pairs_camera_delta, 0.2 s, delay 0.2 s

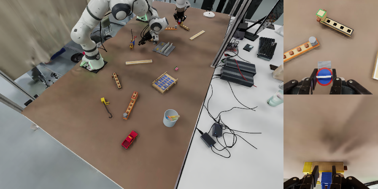R -21 -543 1359, -69 30 66, -16 82 -55, 31. L 414 -797 1407, 21 21 96, 88 38 -28, 32. Camera 850, -1 -58 -82

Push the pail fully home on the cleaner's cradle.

R: position x=-7 y=+2 z=+9 rotation rx=-1.7 ry=-0.7 rz=-0.9 grip=+1 | L: rotation rx=+0.0 ry=+0.0 rz=+0.1 grip=-32
